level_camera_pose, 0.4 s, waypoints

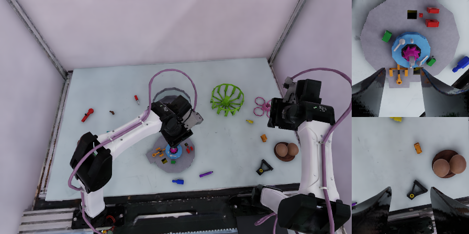R 364 708 368, 8 86 50, 99 0 -16, 51. L -23 820 354, 24 96 14, 50 0 -87, 46. Camera 923, -1 87 49, 100 1 0
R591677342508586550599500484051 L494705339524596514550500413046

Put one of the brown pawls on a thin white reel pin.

R591677342508586550599500484052 L457699360521596517563500423047
